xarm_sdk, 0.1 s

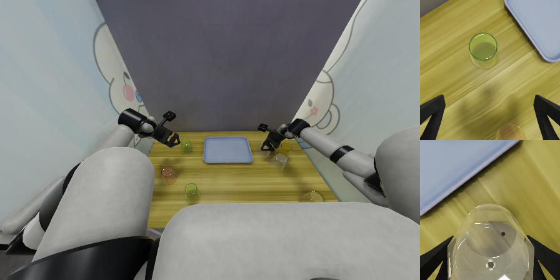R 554 -260 68, 24 30 -92, 80 -60 1, 66. L 509 259 184, 43 -30 -85, -57 -82 0, 89. Base. Camera 67 57 626, 70 1 -72, -1 -100 -2
right.set_servo_cartesian([553.7, -259.7, 67.6, 179.6, -22.6, 53.0])
right.set_gripper_position(625)
left.set_servo_cartesian([509.3, 259.1, 183.5, -179.8, -31.7, -34.7])
left.set_gripper_position(844)
base.move(0.0, 0.0, 0.0)

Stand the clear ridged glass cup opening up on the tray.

right.set_servo_cartesian([554.1, -260.6, 70.3, 179.6, -22.6, 53.0])
right.set_gripper_position(246)
left.set_servo_cartesian([509.1, 259.0, 183.2, -179.8, -31.6, -34.7])
left.set_gripper_position(843)
base.move(-0.3, 0.0, 0.0)
